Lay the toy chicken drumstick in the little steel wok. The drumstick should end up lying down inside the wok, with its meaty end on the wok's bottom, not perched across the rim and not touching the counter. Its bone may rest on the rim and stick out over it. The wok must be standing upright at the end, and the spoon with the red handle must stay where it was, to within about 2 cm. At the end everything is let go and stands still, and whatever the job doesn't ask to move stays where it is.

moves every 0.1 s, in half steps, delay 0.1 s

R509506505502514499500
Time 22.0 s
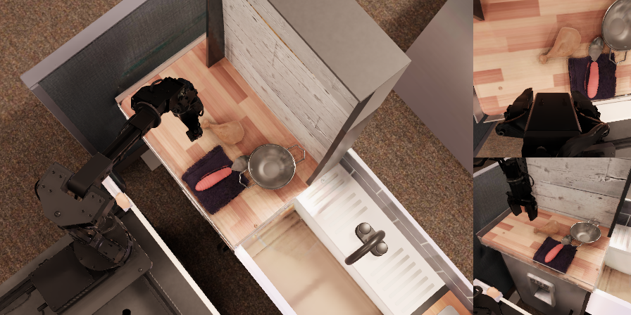C577 R478793332510599494450511586051

R516508517506530498500
R524516520506548498500
R527522521507562497500
R529522522509566496500
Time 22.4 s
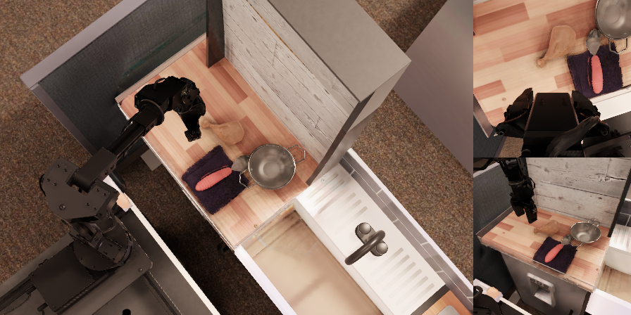C577 R479796333509599492472510595051

R529524518507566497500
R529524518507568497500
R529526518509568496500
R525524518509558496500
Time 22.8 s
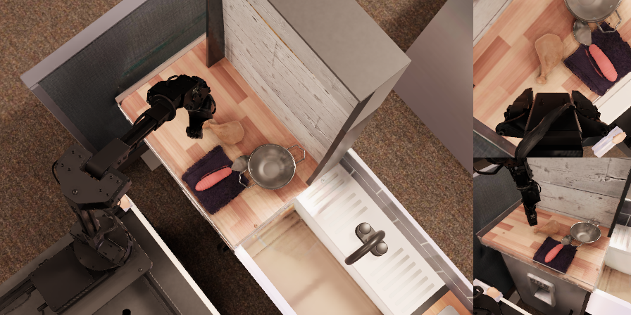C577 R483801336509599491521507598051

R523524512506548498500
R517524510506534498500
R515522509504522498500
R511512506504512498500
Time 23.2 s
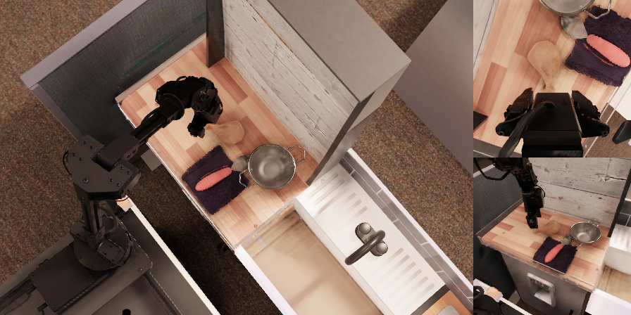C577 R485806337508599491549504587051

R509504505
R507498506
R507498506
R509498507
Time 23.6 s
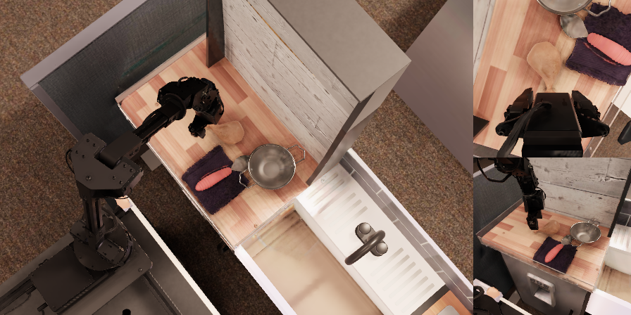C577 R486808337508599492551503586051

R506498504
R503498503
hold
hold
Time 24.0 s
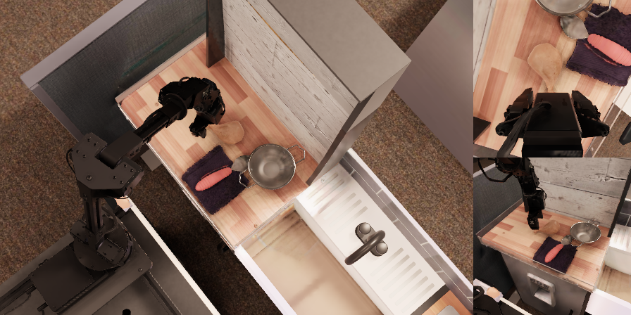C577 R486808337508599492552502585051

R504522500
R507546497
R504552494
R501546491
R498534490
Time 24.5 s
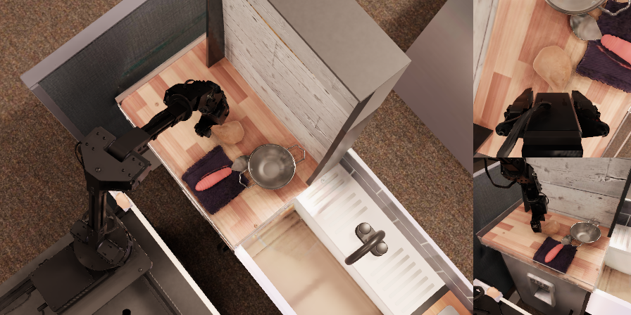C577 R489814339510599495553499585051

R496526491
R497514493496498502460
R498506494496498502460
R498502496498500501463
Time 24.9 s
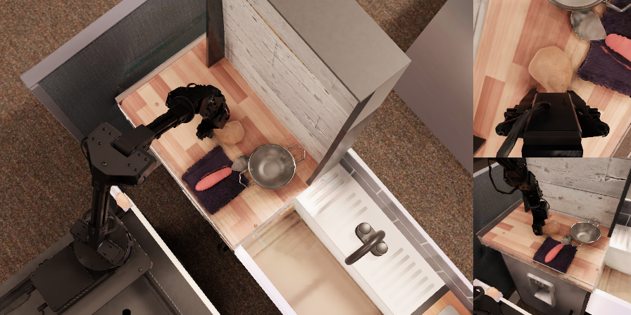C577 R489818339510599495553500585028

R498502494498500501482
R498502494498498501483
R498502496498498501484
R498502496498500501484
R498500496
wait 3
R499486498501502502490
R501472497502504504490
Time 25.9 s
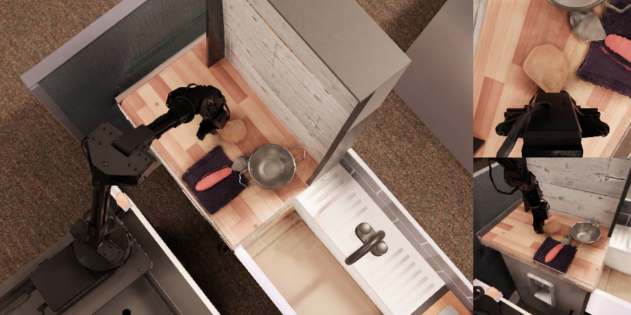C577 R489818338509599494553500585017

R512452493510514513490
R523432492521524517490
R545432478526534524490
R562434471530540529490
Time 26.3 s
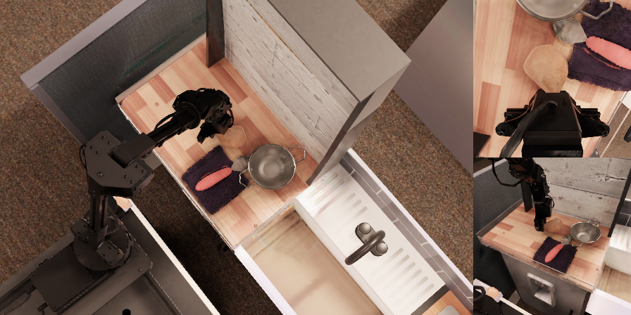C577 R489811335496600498561504579017

R574450459530544529490
R580462453530546529490
R576476454526540526490
R567490458520532522490
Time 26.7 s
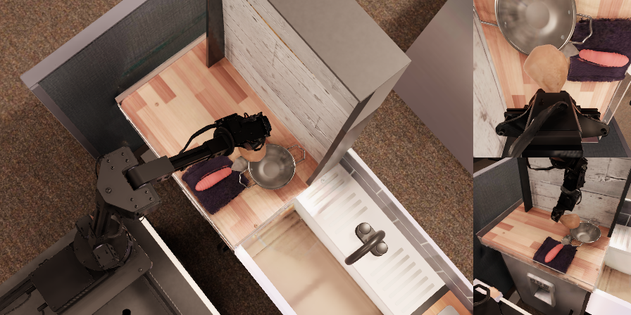C577 R501801329478595522580505560017

R549502468513522514490
R535508480510512509490
R517504493507506506490
R506498499
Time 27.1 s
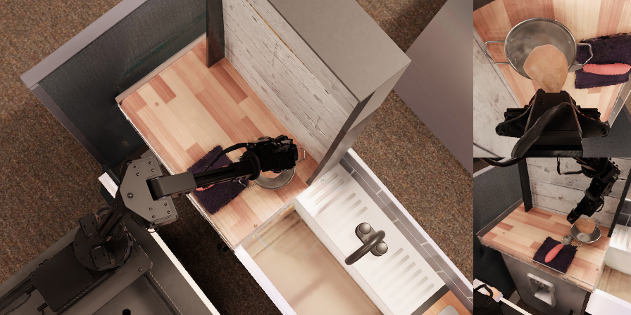C577 R509802323473591532587508549017

R502494504
R502494506
R502494506
R502494506
R502496504
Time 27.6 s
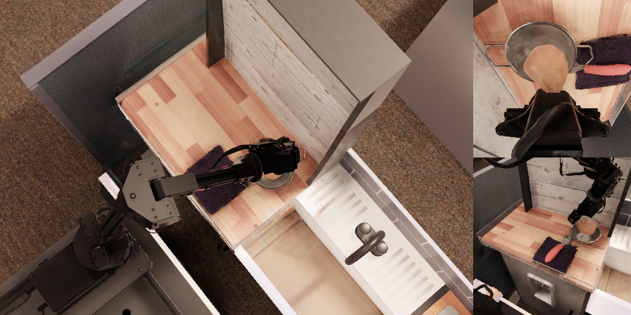C577 R509802323472590533587509549017

hold
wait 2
R500516504
R499532509
R499540507
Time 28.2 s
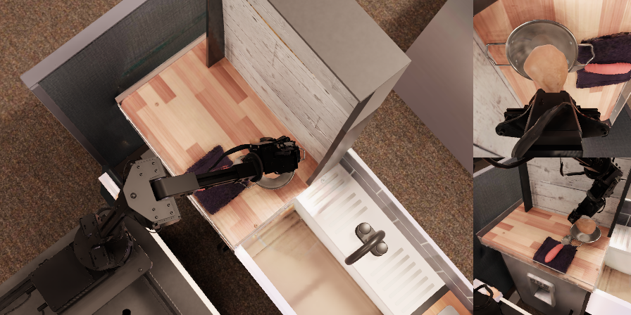C577 R509803324472590534587509548017

R496538506
R497528503
R497520503
R497512503
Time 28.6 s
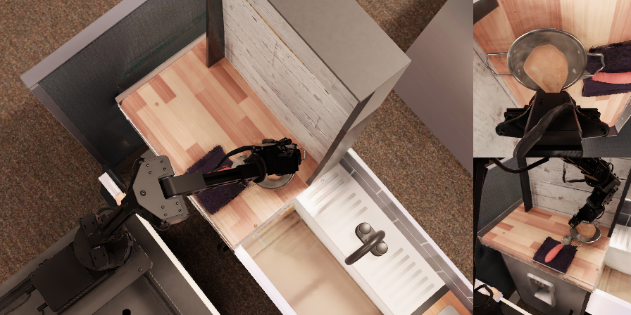C577 R510808325473590535587508548017

R496508502
R496506502
R498506501
R499504503
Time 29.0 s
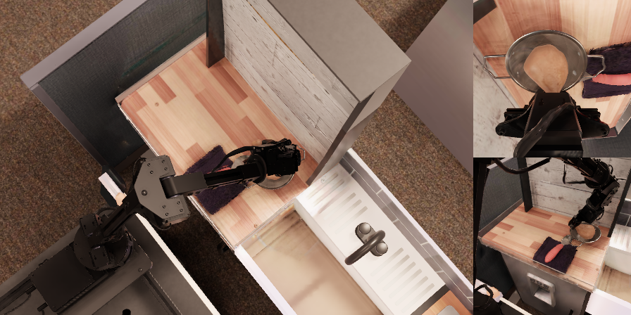C577 R510809324473590534587508548017

R498504501
R498504501
hold
hold
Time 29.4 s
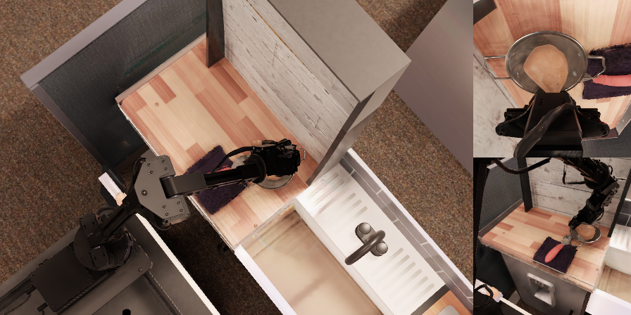C577 R510809324474590534588507548017

R500500500500500500520
R501500502500498500520
R500500500500500500515
hold
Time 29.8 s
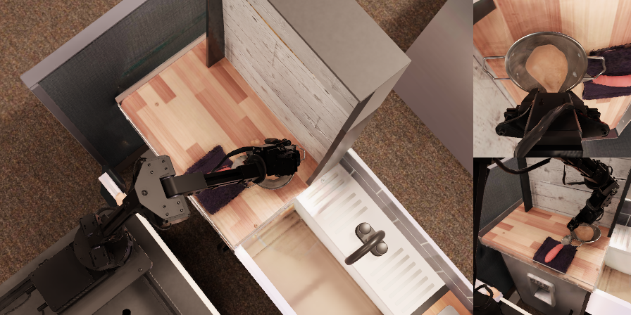C577 R510809324473590534587508548034

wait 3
R500488500
R500476500
R497452499500500500516
R497432497500500500516
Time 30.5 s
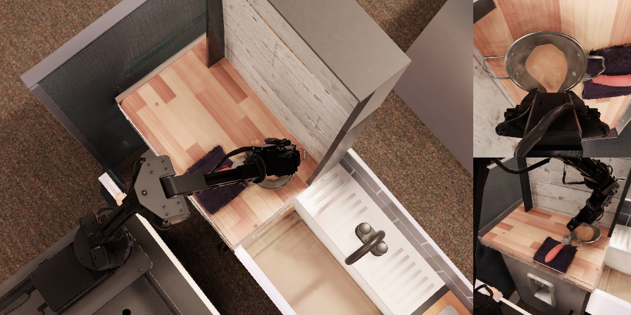C577 R510808324473590534587508548039

R492418492499500498509
R486414487
R493444488
R499476494
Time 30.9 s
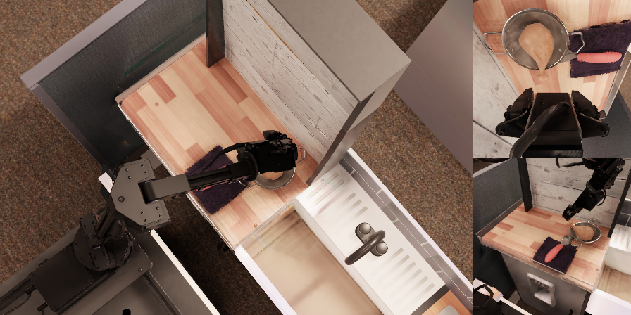C577 R507794324472589535587509548050

R498492496
R498498496
R500498496
R500500496
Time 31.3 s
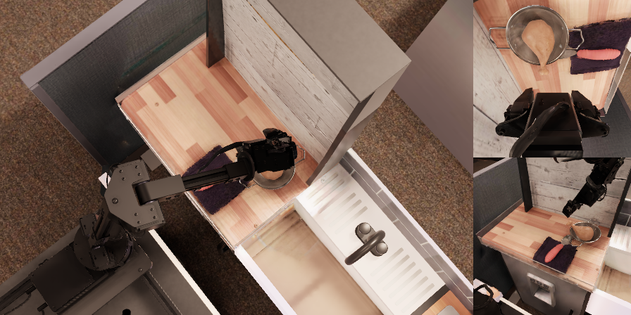C577 R507793324473590535587507548050

hold
hold
hold
hold
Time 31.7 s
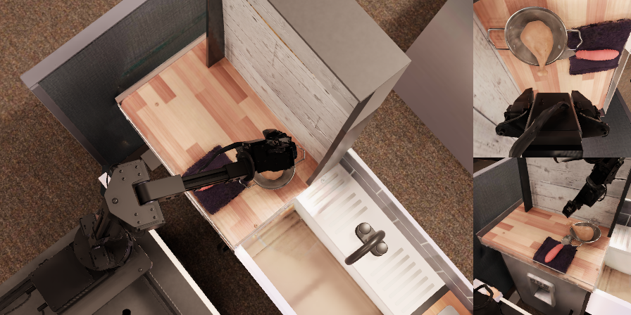C577 R507793323472590535587508548050

hold
hold
hold
hold
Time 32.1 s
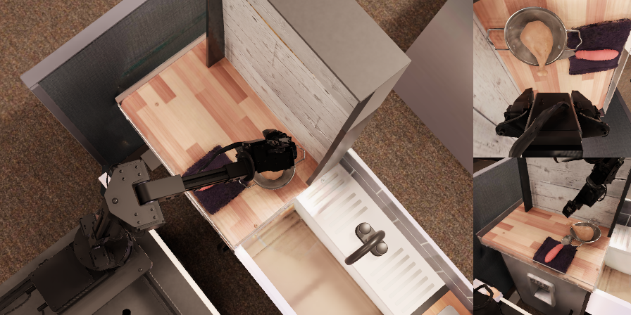C577 R507793323472590534587508548050

hold
hold
hold
hold
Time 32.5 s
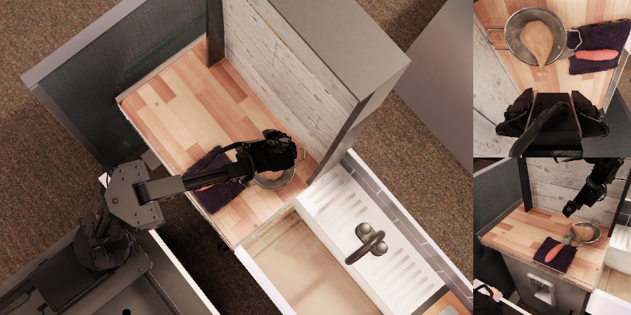C577 R507793323472590534587508548050

hold
hold
hold
hold
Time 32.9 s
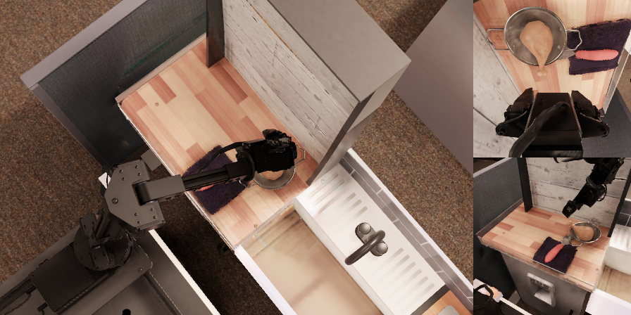C577 R507793323472590534587508548050

done
